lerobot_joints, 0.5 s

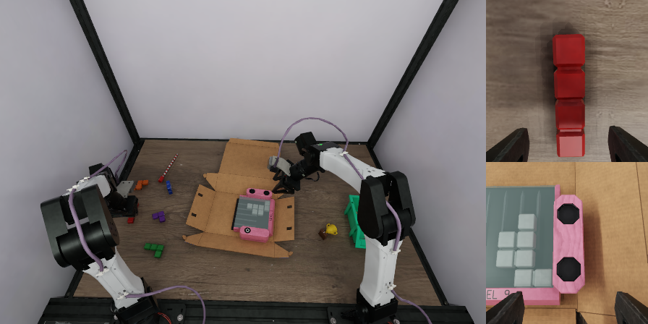R joints 18 117 94 -49 -35 -59, 405 -74 108, 7 62 -78, 99 -13 -1, 55. L joints 28 102 64 -41 6 25, 314 461 37, 23 0 -97, 7 -100 1, 49. Camera -130 48 804, 68 0 -73, 2 -100 1
{"right_j1.pos": 17.6, "right_j2.pos": 117.0, "right_j3.pos": 94.3, "right_j4.pos": -48.8, "right_j5.pos": -34.7, "right_j6.pos": -59.4, "right_grip.pos": 63, "left_j1.pos": 28.4, "left_j2.pos": 101.6, "left_j3.pos": 64.3, "left_j4.pos": -41.1, "left_j5.pos": 6.5, "left_j6.pos": 24.8, "left_grip.pos": 55}

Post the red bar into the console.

{"right_j1.pos": 17.6, "right_j2.pos": 117.3, "right_j3.pos": 94.2, "right_j4.pos": -48.6, "right_j5.pos": -34.6, "right_j6.pos": -59.3, "right_grip.pos": 64, "left_j1.pos": 27.4, "left_j2.pos": 104.1, "left_j3.pos": 62.3, "left_j4.pos": -36.1, "left_j5.pos": 6.0, "left_j6.pos": 23.9, "left_grip.pos": 55}
